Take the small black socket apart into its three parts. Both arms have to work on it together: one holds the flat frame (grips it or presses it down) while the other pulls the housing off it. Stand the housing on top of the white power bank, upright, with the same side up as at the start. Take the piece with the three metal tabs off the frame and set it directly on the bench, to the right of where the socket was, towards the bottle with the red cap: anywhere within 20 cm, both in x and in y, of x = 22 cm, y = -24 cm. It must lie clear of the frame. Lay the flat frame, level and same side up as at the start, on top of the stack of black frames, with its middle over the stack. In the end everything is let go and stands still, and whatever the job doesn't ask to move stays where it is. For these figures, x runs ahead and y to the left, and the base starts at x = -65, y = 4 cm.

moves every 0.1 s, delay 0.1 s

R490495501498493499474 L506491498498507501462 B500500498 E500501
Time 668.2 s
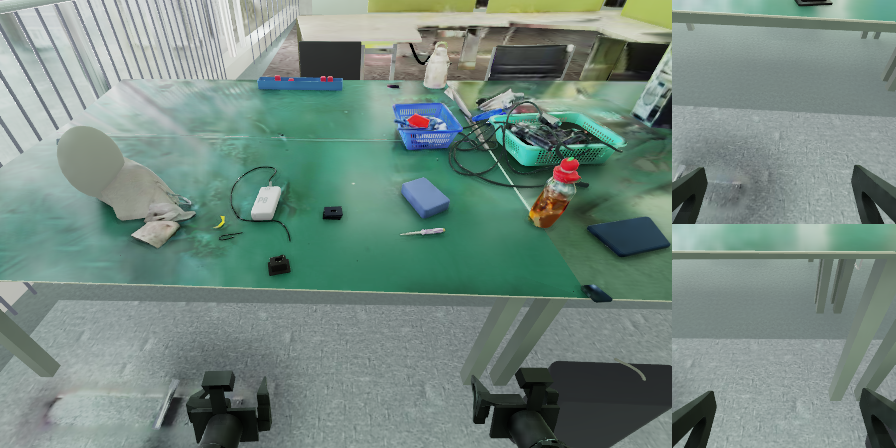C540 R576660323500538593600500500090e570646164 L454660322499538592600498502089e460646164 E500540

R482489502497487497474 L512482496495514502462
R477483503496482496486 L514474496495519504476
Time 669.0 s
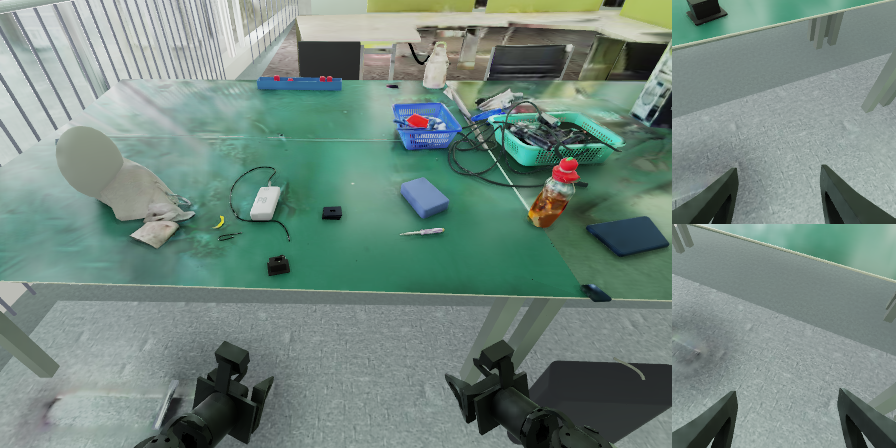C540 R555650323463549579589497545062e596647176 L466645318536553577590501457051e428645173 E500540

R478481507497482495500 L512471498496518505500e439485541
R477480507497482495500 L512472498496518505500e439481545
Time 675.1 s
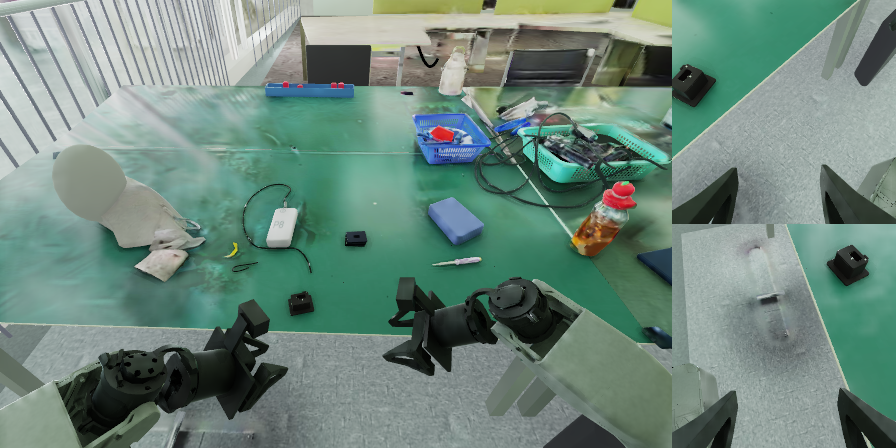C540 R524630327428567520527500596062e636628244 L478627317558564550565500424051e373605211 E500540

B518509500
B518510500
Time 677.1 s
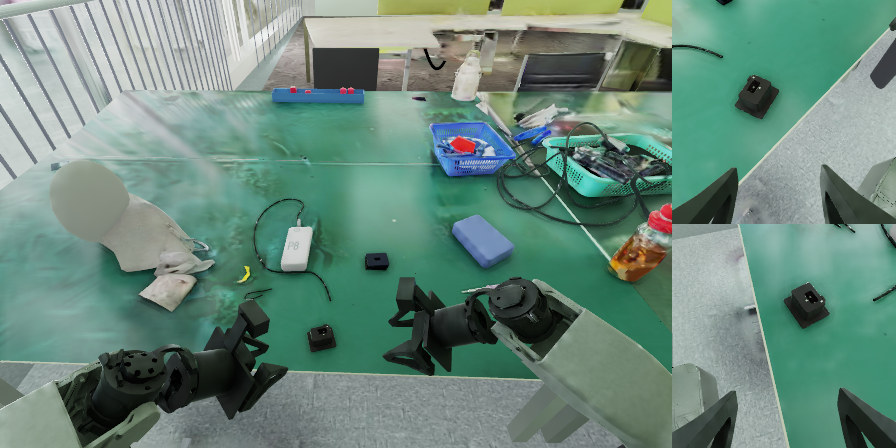C540 R521629326428567521528500596062e633627243 L476626317559564550565500424051e370604211 E500540

B518510500
B517510500
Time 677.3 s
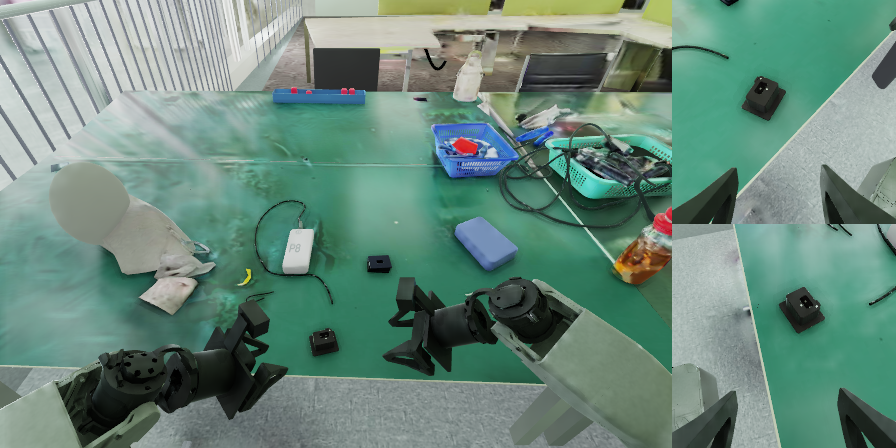C540 R522628327428567520527500596062e634626244 L476626317558564550565500424051e371604211 E500540

B517510500
B517510500
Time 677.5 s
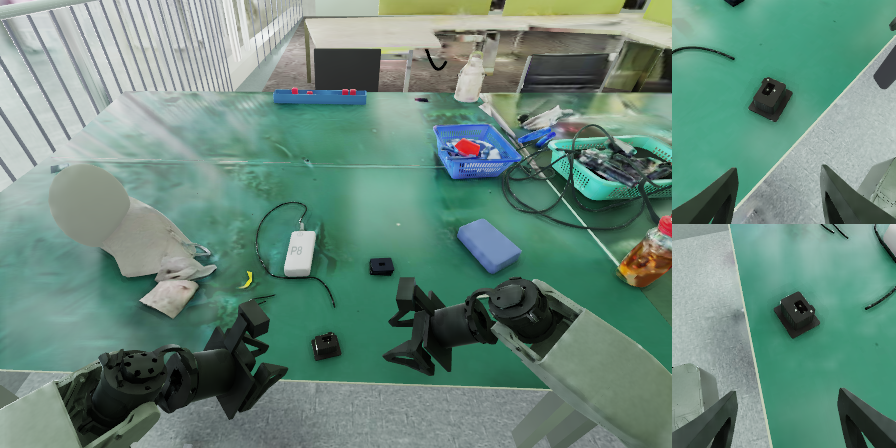C540 R521630330428567520527500596062e634628247 L475627320558564550565500424051e370605214 E500540

B513507500
B509505500
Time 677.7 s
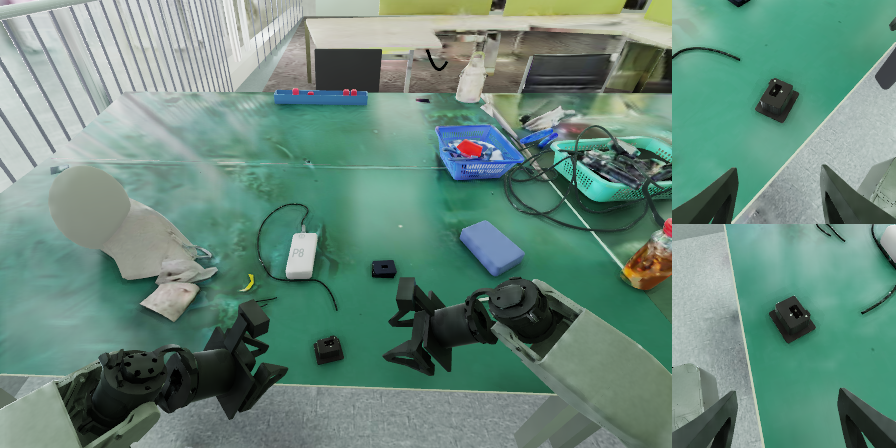C540 R521629326428567520526500596062e634627244 L475627316558564550566500424051e371605209 E500540

B505503500
hold
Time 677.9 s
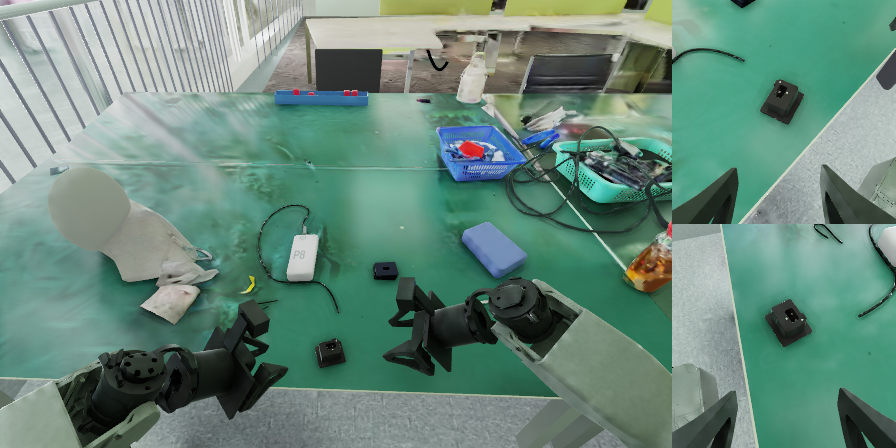C540 R522627323428567519525500597062e636626242 L476625312557564551567500425051e373603204 E500540

hold
hold
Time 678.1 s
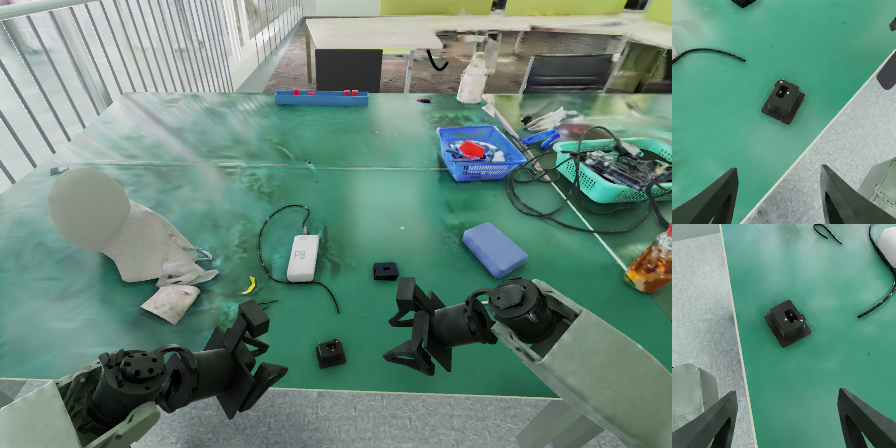C540 R522627323428567519525500597062e636625243 L476625312557564551567500425051e373603204 E500540

hold
R494507504499494500500 L505506505500505499500
R488514508498488500500 L509512511500509499500
R485518515499485500500 L510517521501513500500e500496532
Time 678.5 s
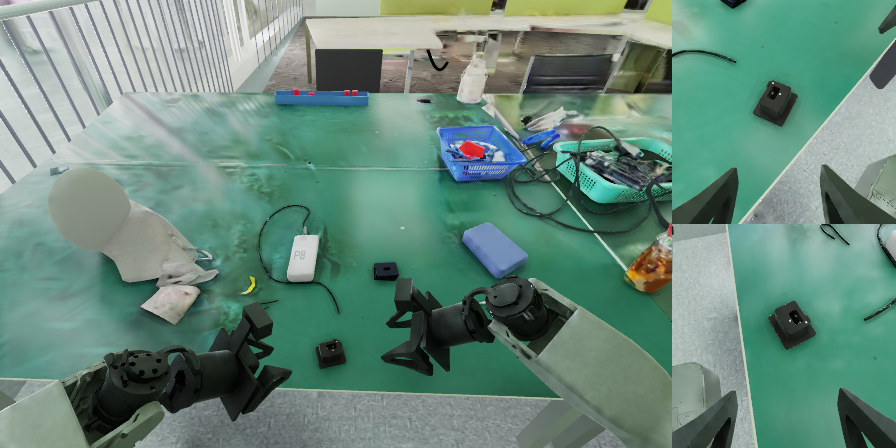C540 R523632331427567515522502598062e636627250 L481629321562564545560498420051e373605218 E500540

R483517519500484500500 L511517528503515500500e504500537
R481516519500484500500e487489538 L514519529503517499500e508505540
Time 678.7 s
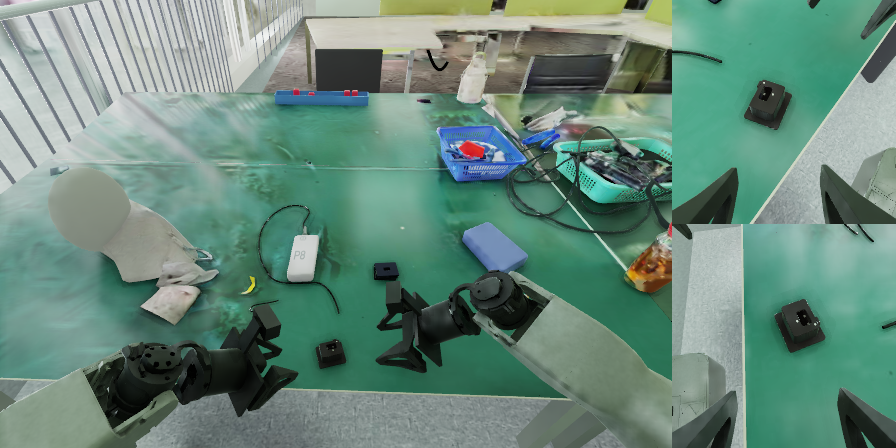C540 R520636333426567506511503599062e635625255 L483633324566564541554498416051e373605222 E500540

R482514516500486500500e485491534 L514521530502518499500e513511539
R487509514500489500500 L513519528502516499500e515512536
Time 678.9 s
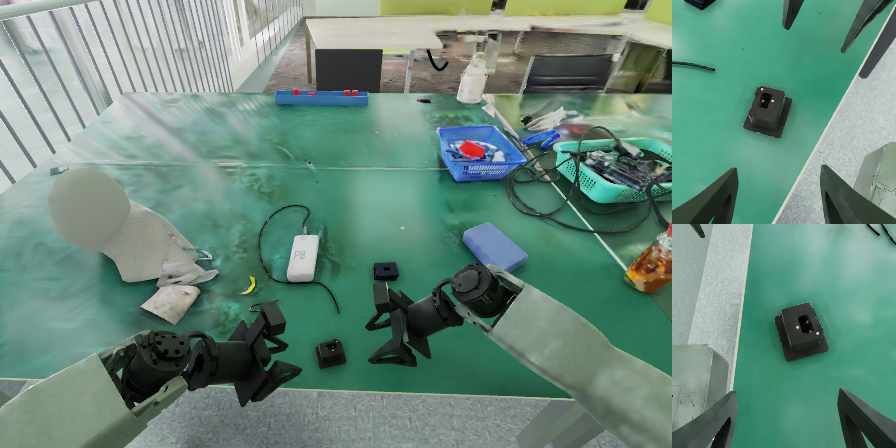C540 R516641336426567496499504600062e633623262 L485636327569563535547498412051e374605227 E500540

R489507513500491500500 L513515525502514499500e515513532
R489508509500491500500 L510510521502511499500e513511526
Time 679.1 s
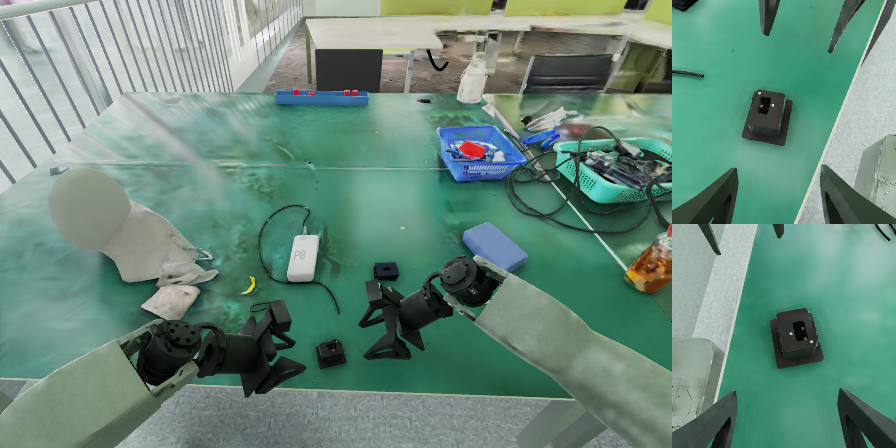C540 R515642338427567491492504600062e630622267 L487640330573563528538498407051e376607233 E500540

R489508506500492501500 L506504517502506500500
R491505505500494501500 L505502511501504500500
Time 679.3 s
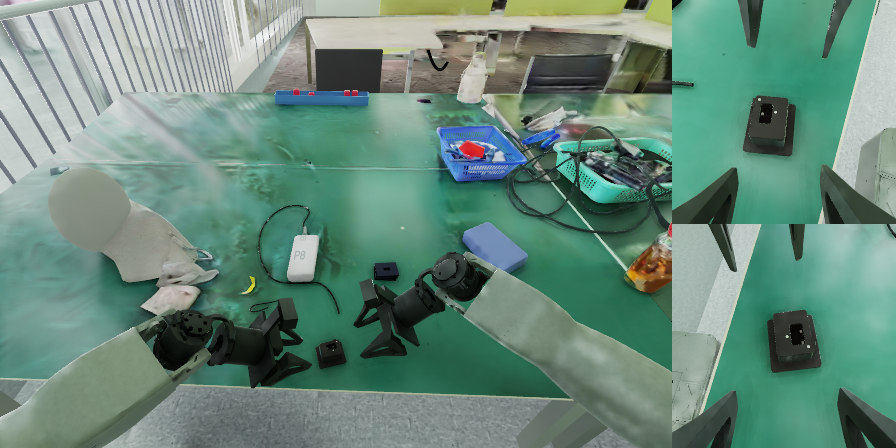C540 R513644340427567486486505599062e628621270 L489643334575562523531498405051e378609237 E500540

R493505504500496500500 L505503507501504499500
R495503502 L502503506
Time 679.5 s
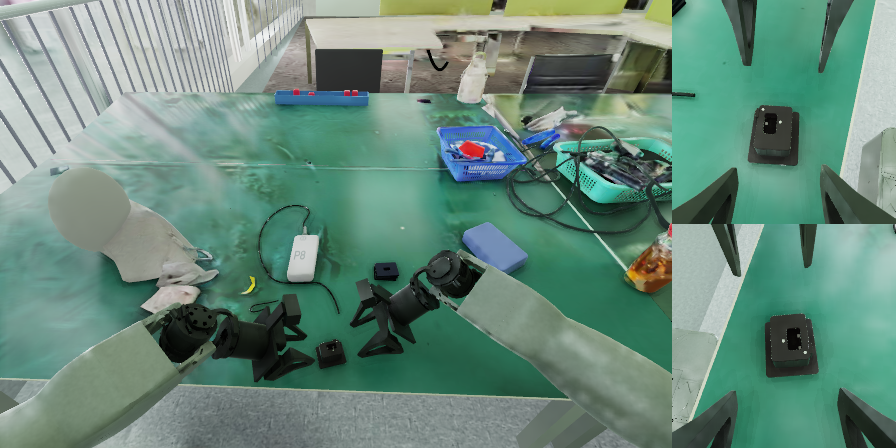C540 R512646341427567484482505598062e626621272 L490643335576562522528499404051e380610239 E500540

R495503502500497500500 L501503505500502500500
R495505501499495500500 L503504503500503500500
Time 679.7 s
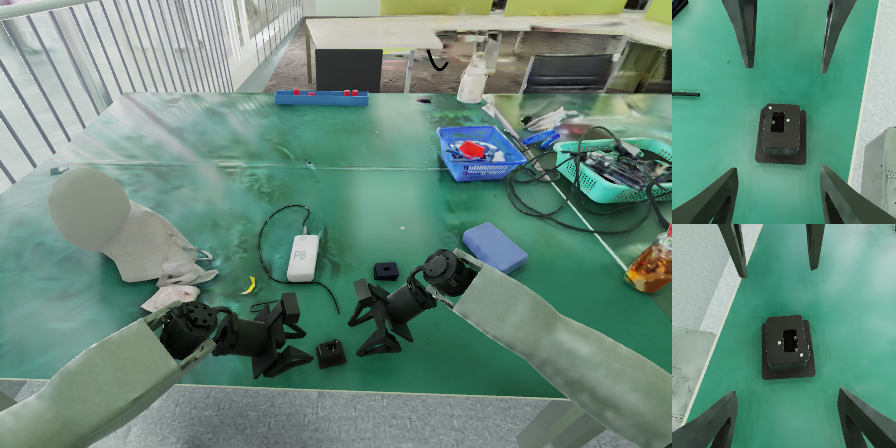C540 R511646341428567482481505598062e625621273 L490644336576562521527499404051e380611240 E500540

R494506503499495500500 L504504506501503500500
R494503503500497500500 L503503505
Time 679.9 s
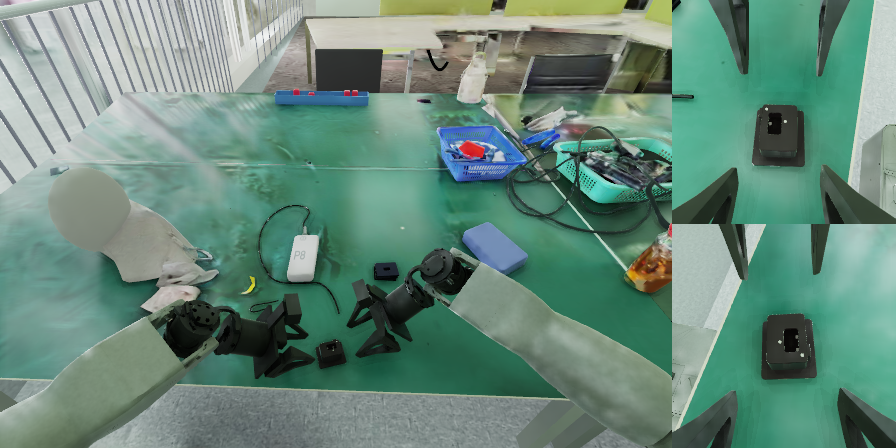C540 R510647341428567479478506597062e624621274 L491645336576562519525499403051e381611241 E500540

R496501501 L502501503
R498500499
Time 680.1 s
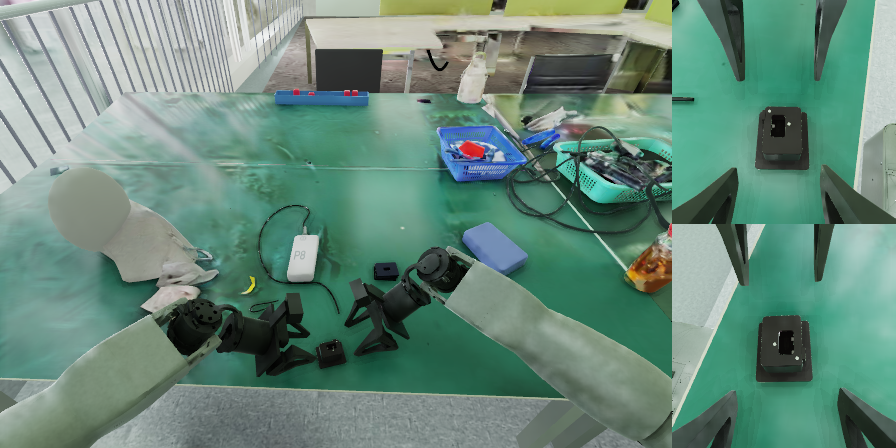C540 R510648342429567479477506597062e623621275 L491645337577561519524500403051e381612242 E500540

R498501499
R498501499
R499501499
R499501499
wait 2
R495504497 L504503500
R491507495 L509507501
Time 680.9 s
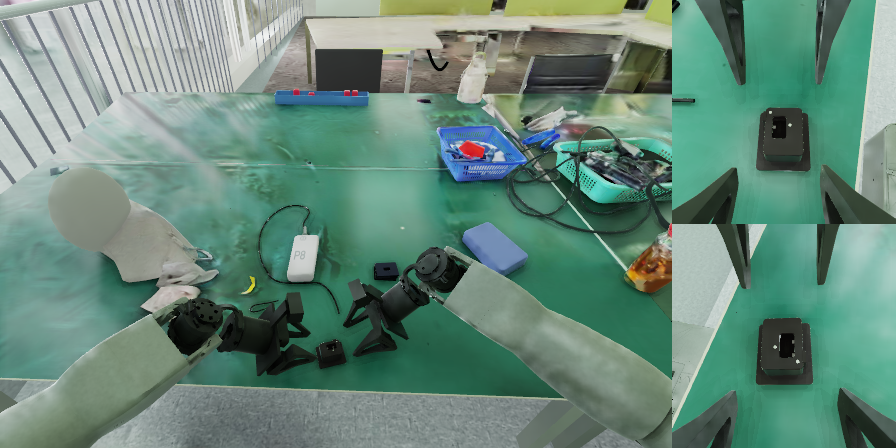C540 R509648342429567478476506597062e622621276 L491645338577561519524500403051e382612242 E500540

R487509494 L513509501499501500500
R487510493 L513508500
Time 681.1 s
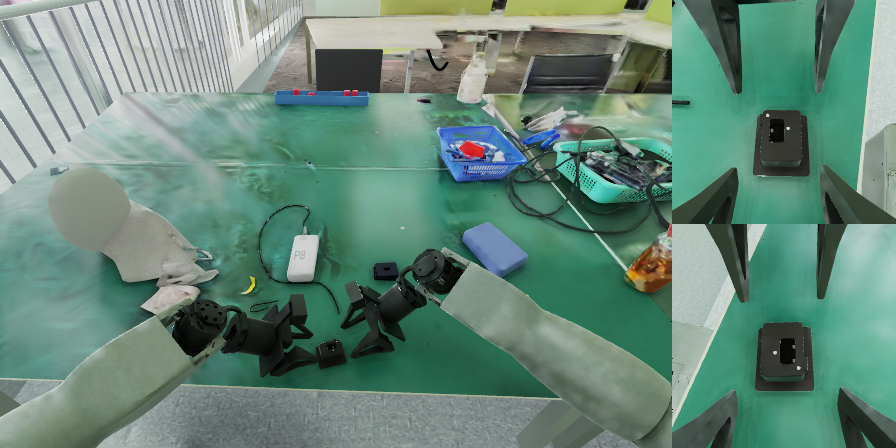C540 R507649341429567478476505597062e621622276 L493647337577562518523500403051e383613243 E500540

R492508495 L507503502
R495507497 L505504501
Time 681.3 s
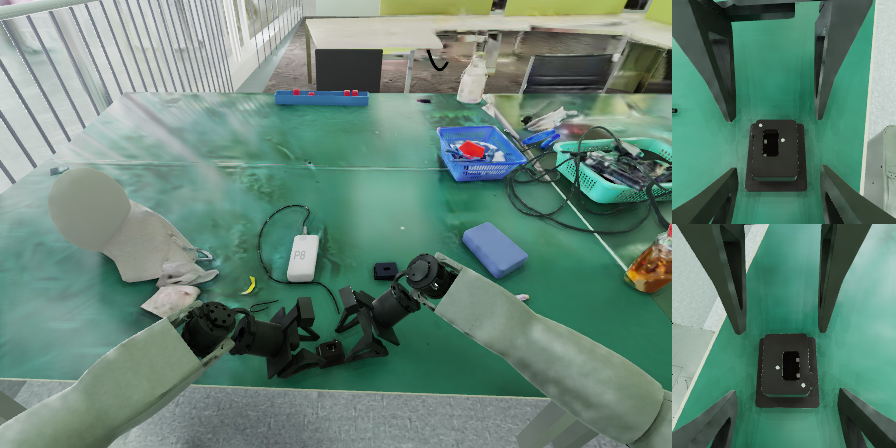C540 R505651340429567478475505597062e620623275 L496648337577561517522499402051e385615244 E500540

R496507499500500500500 L505506502
R495508498 L505506501
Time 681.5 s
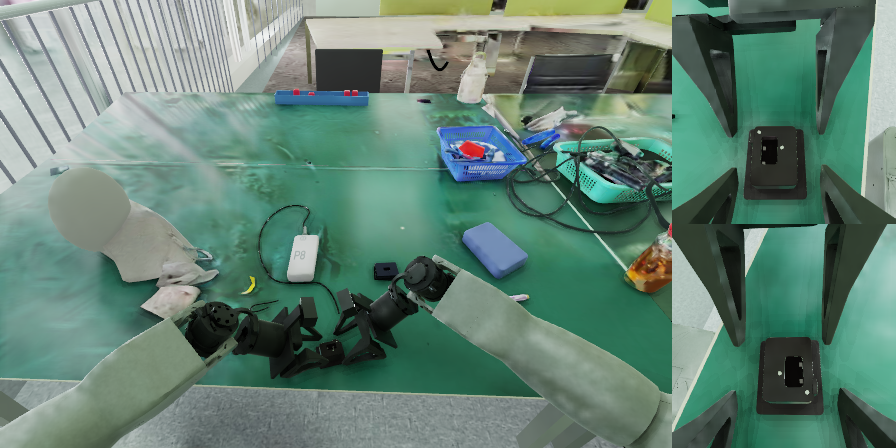C540 R504652340429567478475506597062e619623275 L497649337577561517522499402051e386616244 E500540

R495507497 L505504501
R497508497 L504504501501500500500
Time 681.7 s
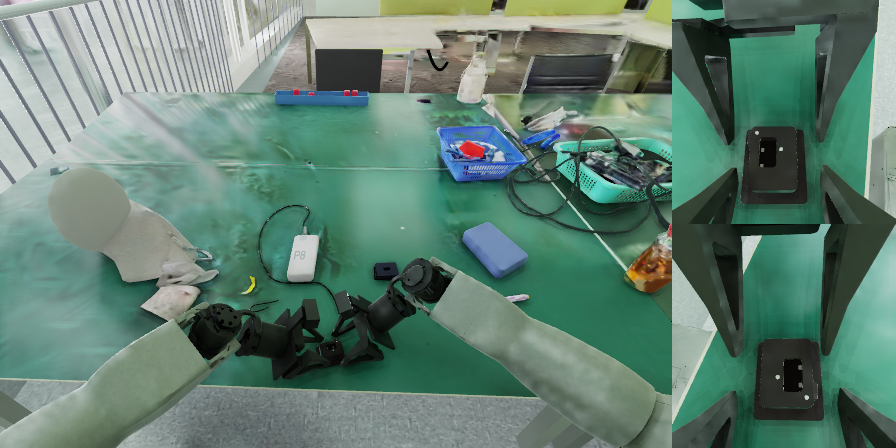C540 R503653339429567478475506597062e618624275 L498650337577561517522499402051e386616245 E500540

R499508499 L503506502
R499509499 L503507501
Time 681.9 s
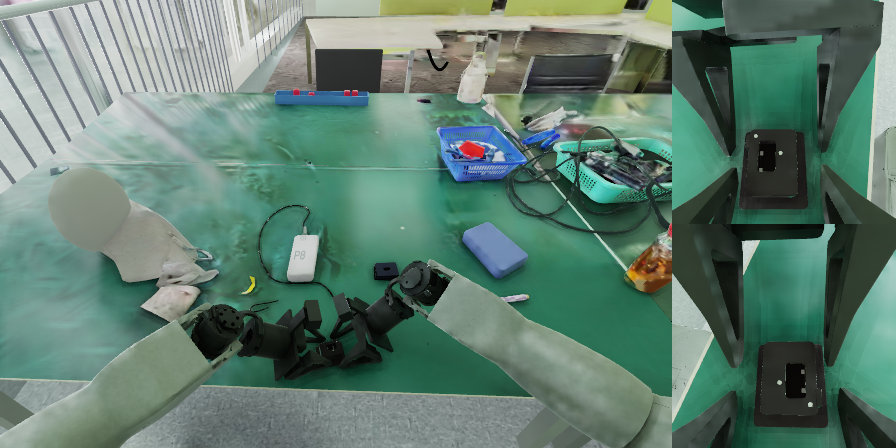C540 R502654339429567478475506597062e618624275 L498651338577561517522500402051e387617245 E500540

R499506499 L502503501
R499504499
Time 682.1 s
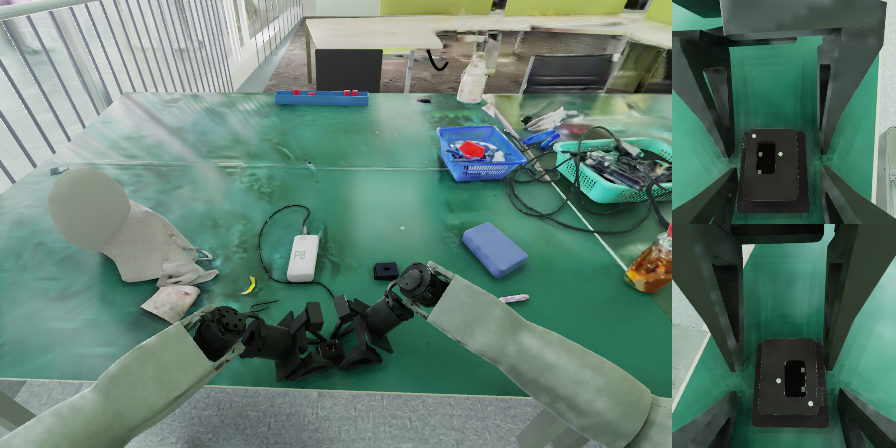C540 R502655339429567478475505597062e618625275 L499652338577562517522500402051e387617245 E500540

R500504499
R500504499
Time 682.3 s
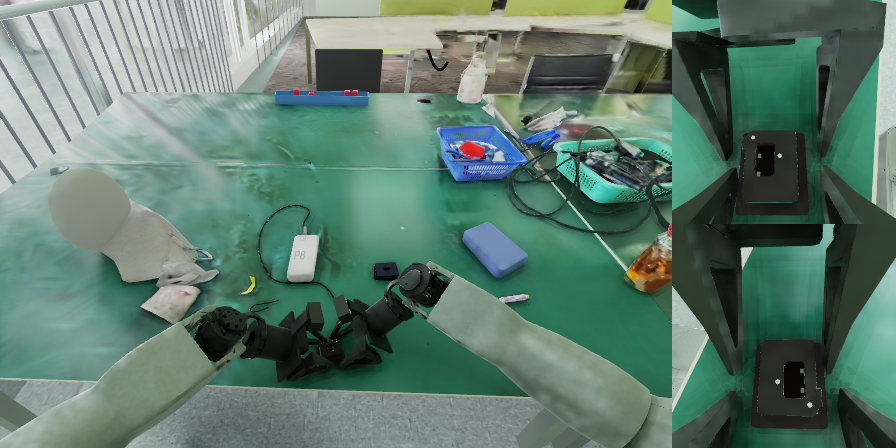C540 R502655339429567478475505597062e618625275 L499652338577561517522500402051e387618245 E500540

R500503499
R500503499
R500503499
R500503499
R500503499501500500460 L499501500499501500460
R500502499501500500460 L500501500499501500460
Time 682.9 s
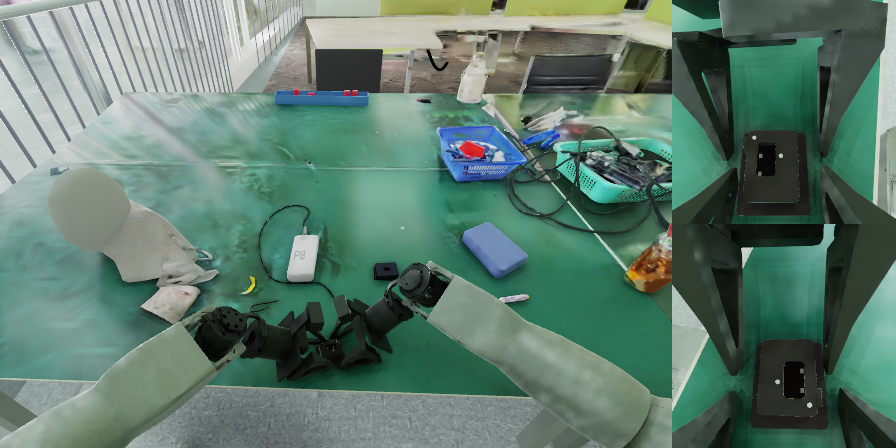C540 R502655339429566478475505597055e618625275 L499652338577562517522500402044e388618245 E500540

R500503501501500500460 L500500501500500500464
R501502501501500499460 L500500500500500500471
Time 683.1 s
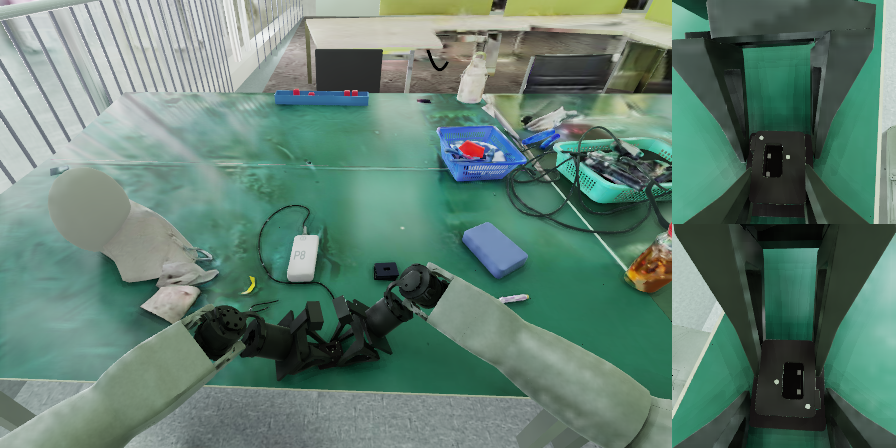C540 R502655338428566477474505597046e618625274 L499652338577562517522499402030e388617245 E500540

R501503501501500499460 L500500499500500500471
R501503501501500499460 L500501499500500500471
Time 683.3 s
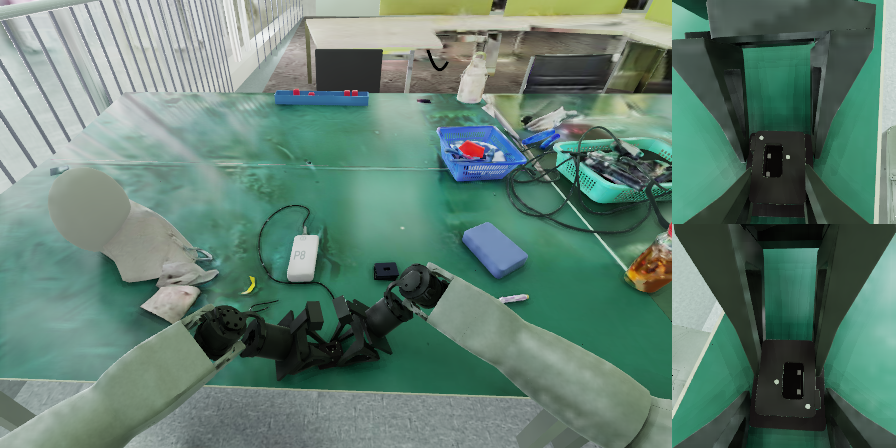C540 R502655338428566477474505597046e618625275 L499652338577562517522499402030e387617245 E500540

R501502502
R501503501
R501503501
R501502501
R501502501 L500496500
R501502501 L500492500
R501503501 L501485500
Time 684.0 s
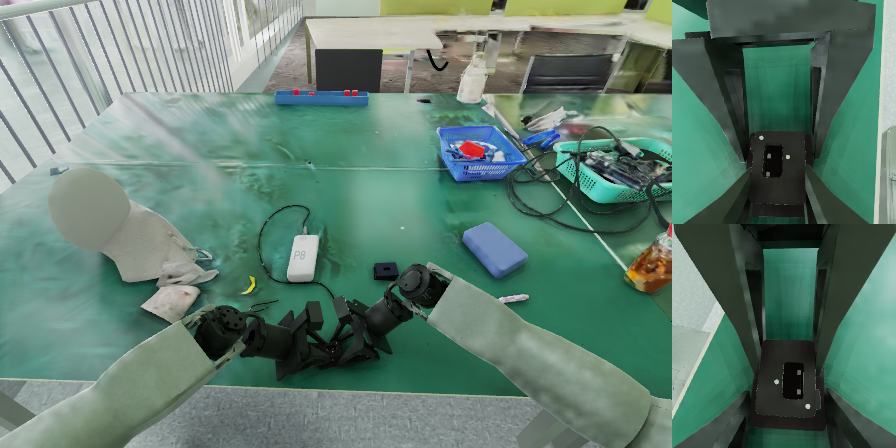C540 R502655338428566477474505596046e618625275 L499652338577562517522499402030e387617245 E500540

R501503501 L502480499
R501503502 L498472498
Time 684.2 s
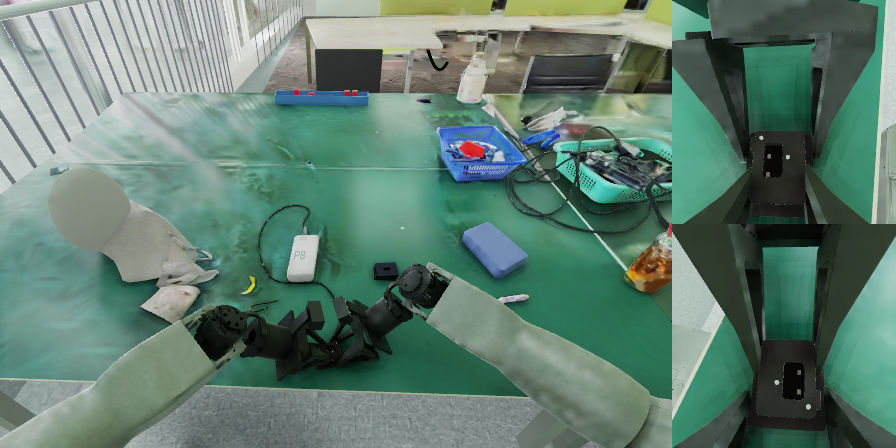C540 R502655338428566477474505596046e618625275 L499652338576563517523499403030e387617245 E500540

R503503503 L494464498501502497490
R503502502 L490472497
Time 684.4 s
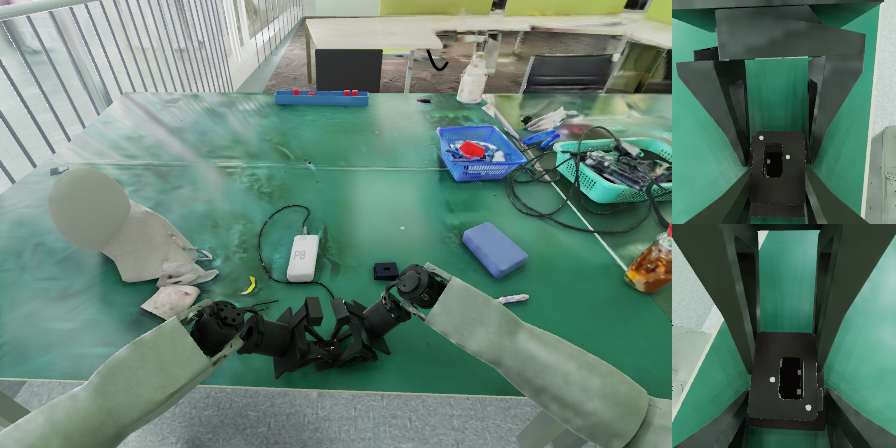C540 R501655338428566477473504596046e617625275 L498646337577562517522499403030e386616246 E500540

R503502502 L486491497
R503502502 L487498496
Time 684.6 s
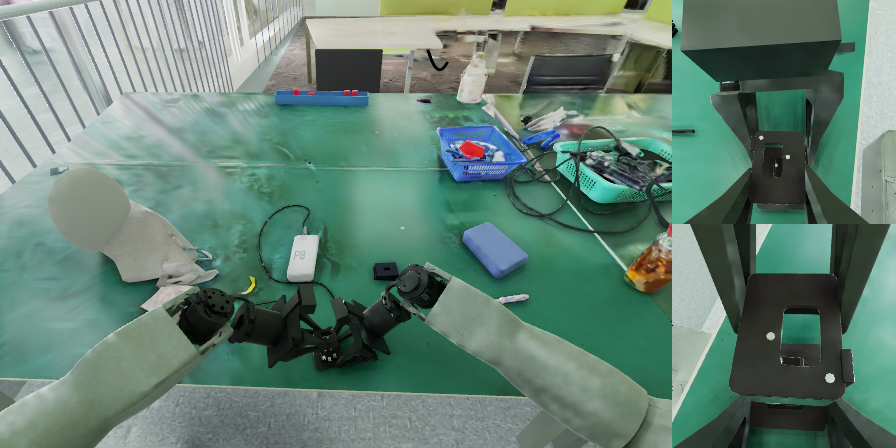C540 R501655338428566477473504596046e617625275 L496640338577561518522501402030e384613246 E500540

R503502502 L491500495
R503502502 L495500495
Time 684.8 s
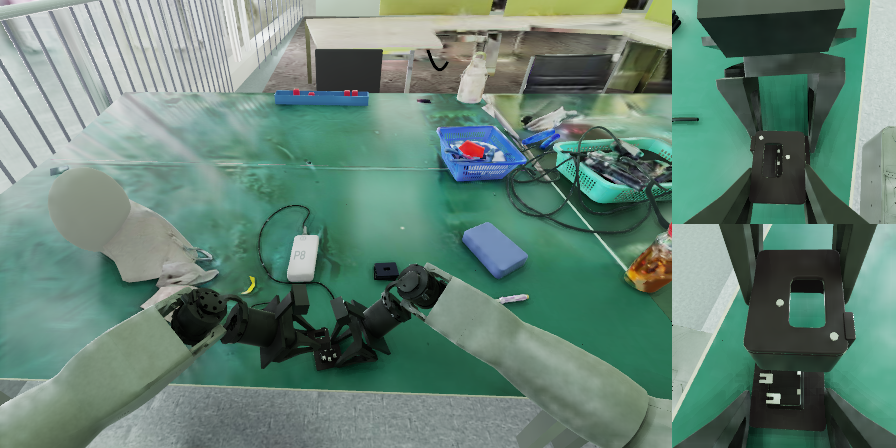C540 R501655338428566477473504596046e617625275 L493641338577561517522500402030e382611245 E500540

R503502502 L495498497
R503502502 L494498496
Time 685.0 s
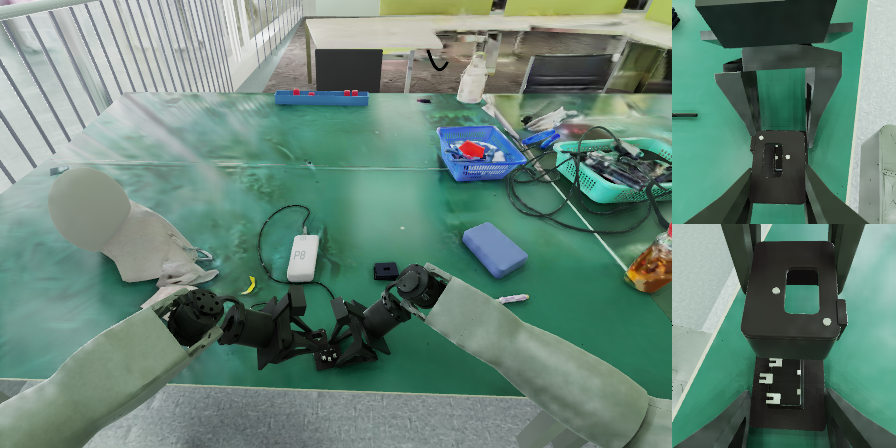C540 R501655338428566477473504596046e617625275 L492640337577561517522500402030e381611244 E500540

R503502502 L493498496
R503502502 L493499496
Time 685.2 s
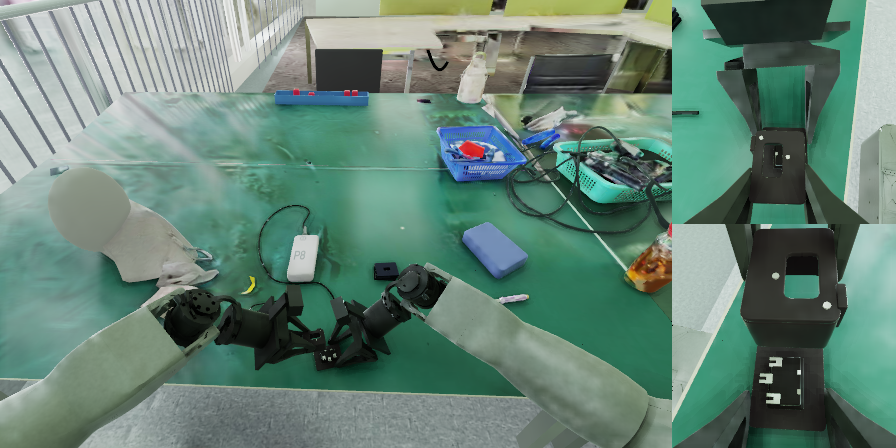C540 R501655338428566477473504596046e617625275 L491640337577561517522500402030e381610243 E500540

R503502502 L496500497
R503502502 L499500497
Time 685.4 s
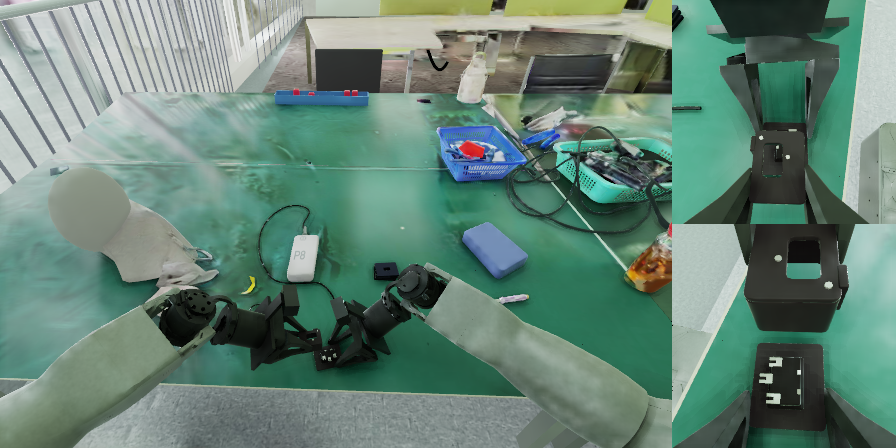C540 R501655338428566477473504596046e617625275 L490640337577561517522500402030e380609243 E500540

R503502502 L501500497
R503502502 L501500498
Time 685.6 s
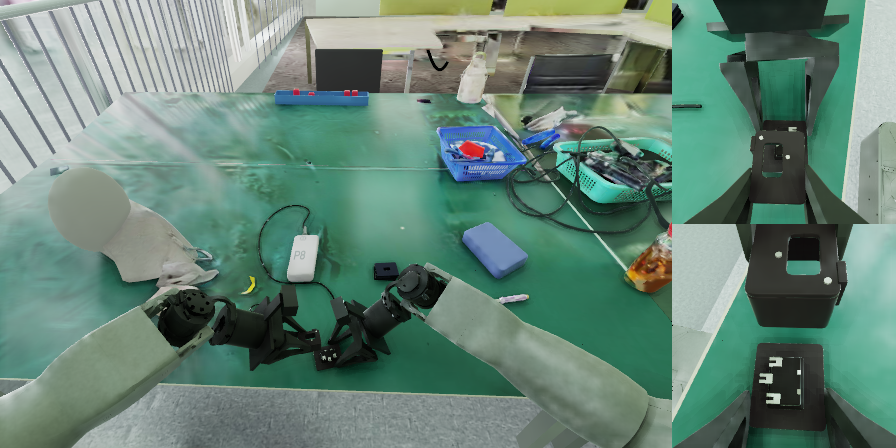C540 R501655338428566477473504596046e617625275 L490640336577561517522500402030e380609242 E500540

R503502502 L501500498
R503502502 L501500498
R503502502
R503502502
R503502502
R503502502
R503502502501501499518 L499499510500496500490
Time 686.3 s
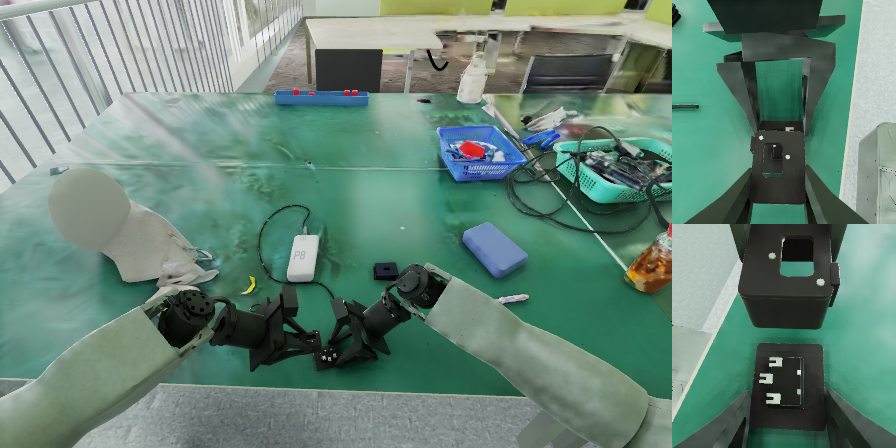C540 R501655338428566477473504596046e617625275 L490640336577561517521499402030e380609242 E500540

R503502502501501499518 L498499521500492500490
R503502502500501499516 L497498532500488501490
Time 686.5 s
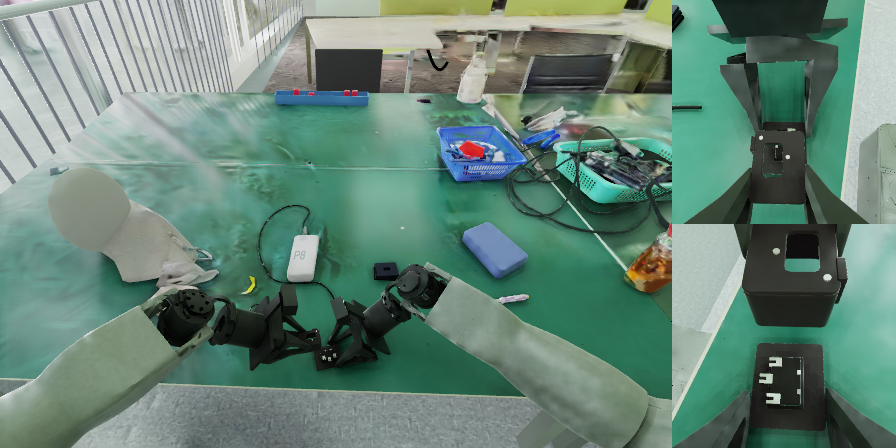C540 R501655339428566479474503597053e617625275 L489639338577561519524500403030e380609243 E500540

R504502497 L498499537500487500490
R503502497 L499498529500490500490
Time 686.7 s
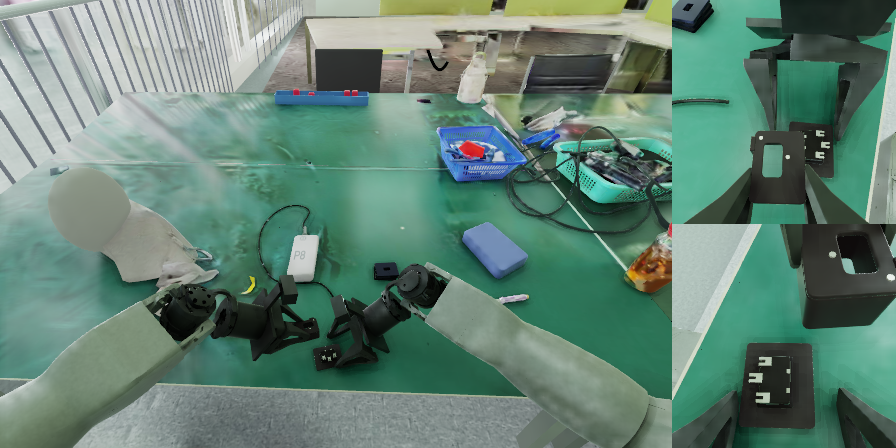C540 R501655340428566480475503597061e617625275 L488640344574562525532500405030e382611244 E500540

R502499498 L498497530500490500490
R503495498 L497497535500488500490
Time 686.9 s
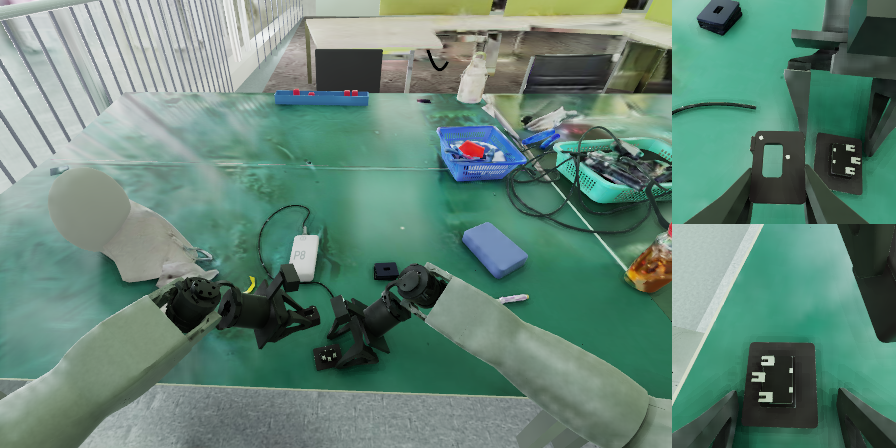C540 R501655339428566479475503597061e617625275 L488639350573562530539499408030e385614246 E500540

R502493499 L496496539500487500490
R500490500500501500500 L499495537500487500490
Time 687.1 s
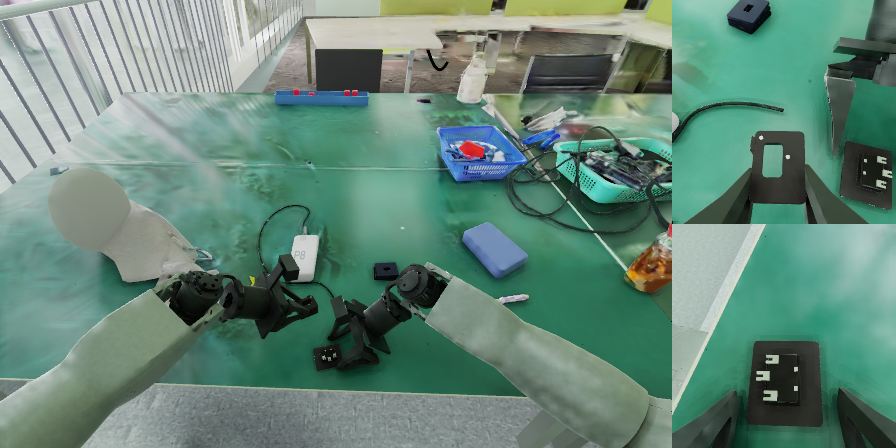C540 R501655339429567478475505597062e617625275 L487639357569562537547500412030e388616248 E500540

R497488501 L500496537500487500490
R496487501501502501500 L499497536500487500490
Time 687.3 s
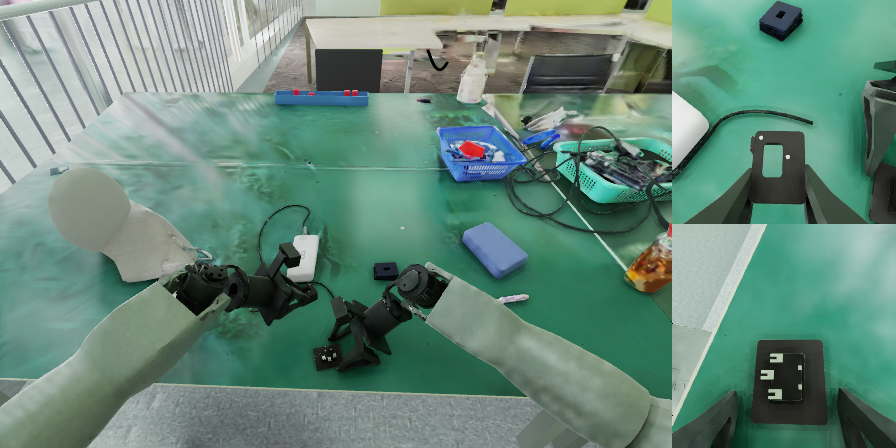C540 R501655338429567478475506597062e618625275 L486638364565562543555500417030e391619251 E500540

R493488501 L499497537500487499490
R492490500501502502500 L498497538500487499490e518505520
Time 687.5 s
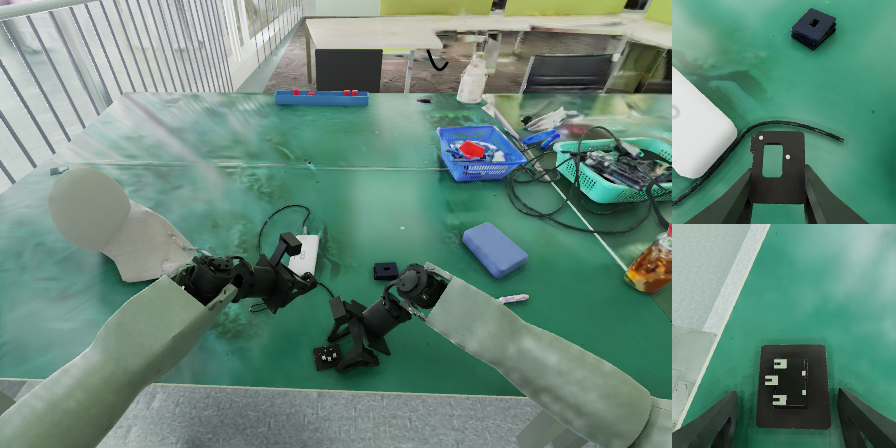C540 R501654337429568478476506597062e618625274 L486638371561562549563500422030e396622254 E500540

R491491500 L499498536500488500490e516502521
R493495500500502501500 L498498536500488501490
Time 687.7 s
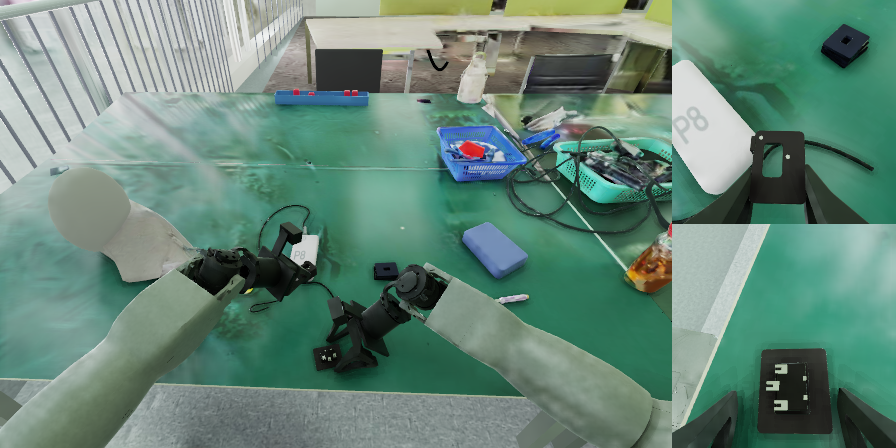C540 R500654337429568479478506597062e618625274 L486638379557561555570499428030e400624257 E500540

R494496501 L496500535500488500490
R496497502 L499502529500490499490
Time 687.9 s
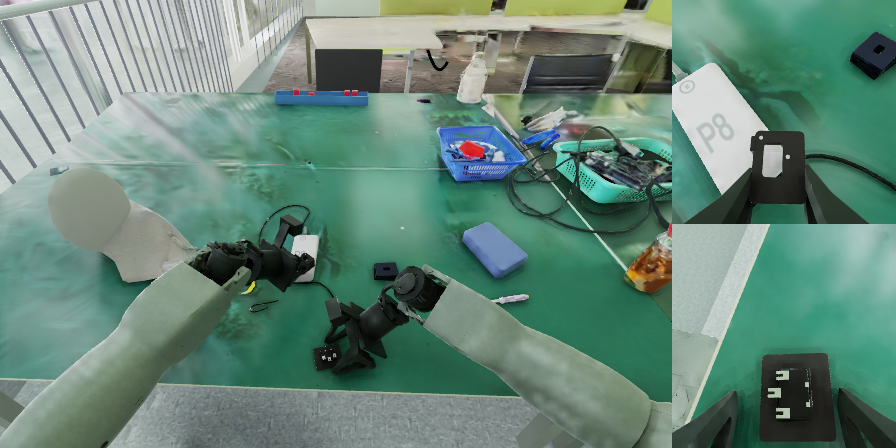C540 R499654336429568480479507597062e617626274 L483638386551562560576500435030e403625260 E500540

R497496503501501502500 L503502517500494500490e507497513
R497494503 L501503514500495500490e501494511
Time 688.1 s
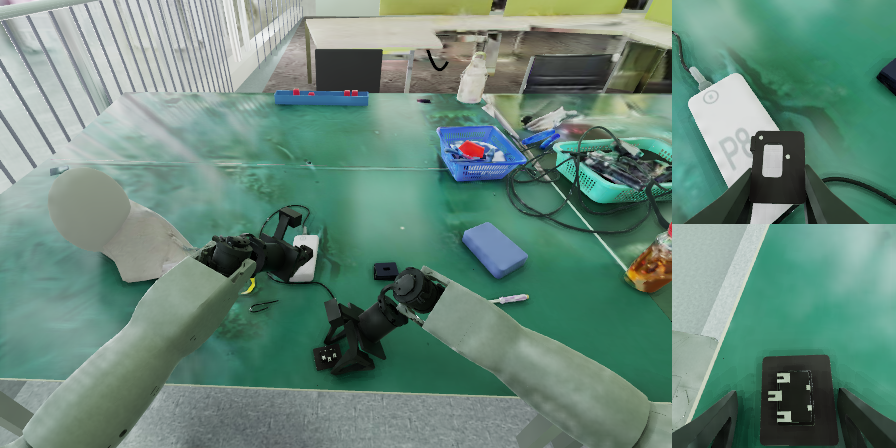C540 R499654336429568480479507598062e617626274 L484638391548561563580499440030e407626263 E500540

R497494502 L496501515500496501490
R498493503 L490499519501494501490
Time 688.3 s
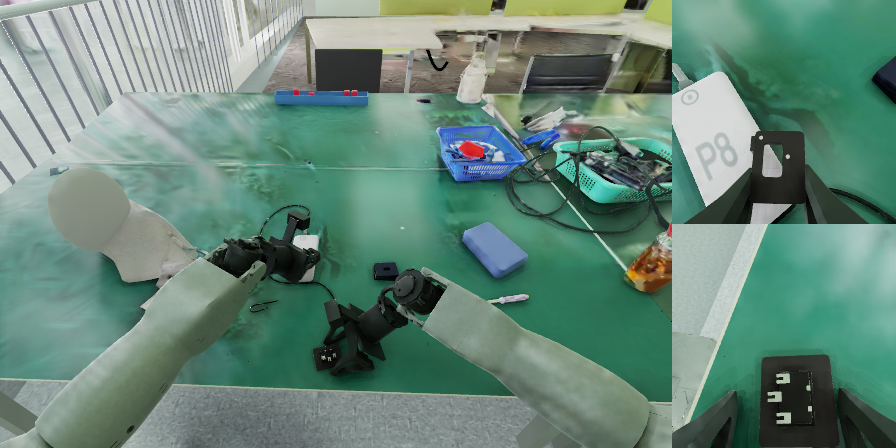C540 R499655336429567481480507598062e617626273 L486641392547562563581498441030e408626264 E500540

R498493503 L497500514501495501490
R498493502 L501501510500497500490e500494509
